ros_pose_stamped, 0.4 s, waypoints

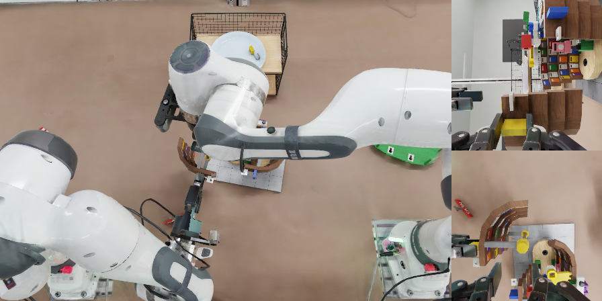R 264 97 275, 0 -1 -100, 97 -25 0, 39. L 175 127 186, 97 -24 0, 1 1 -100, 28. Camera -41 28 1065, 32 2 -95, -1 -100 -3
right_pose: {position: {x: 0.2641, y: 0.0973, z: 0.2752}, orientation: {x: 0.790, y: 0.613, z: -0.002, w: 0.004}}
right_gripper: {position: 0.0389}
left_pose: {position: {x: 0.1745, y: 0.1265, z: 0.1857}, orientation: {x: -0.431, y: 0.558, z: -0.556, w: 0.439}}
left_gripper: {position: 0.0282}

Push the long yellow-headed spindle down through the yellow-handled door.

right_pose: {position: {x: 0.2681, y: 0.1042, z: 0.2382}, orientation: {x: 0.789, y: 0.615, z: -0.002, w: 0.000}}
right_gripper: {position: 0.0391}
left_pose: {position: {x: 0.1745, y: 0.1265, z: 0.1857}, orientation: {x: -0.432, y: 0.558, z: -0.557, w: 0.439}}
left_gripper: {position: 0.0004}
